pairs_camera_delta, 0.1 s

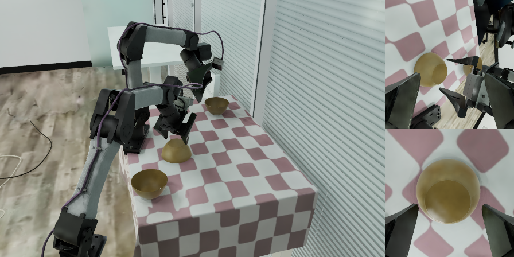R -62 35 1222, 26 49 83, 87 24 -42, 86. L 26 -135 1256, 45 84 -31, -8 -31 -95, 86. Camera 725, 0 -86 -50

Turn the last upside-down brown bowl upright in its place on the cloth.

R: position x=-1 y=+10 z=+10 rotation rx=+0.4 ry=+0.1 rz=-0.1 grip=+1 | L: position x=+0 y=+0 z=+0 grip=+1
